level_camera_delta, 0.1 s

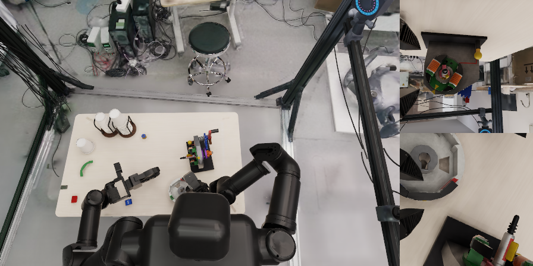R -46 1234 208, -31 87 39, 79 1 61, 38. L -219 1181 273, 87 16 47, 17 -99 4, 51. Camera 1288, -1 93 38, 100 1 0

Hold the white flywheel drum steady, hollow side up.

R500500501500500500501 L482509492514508509501
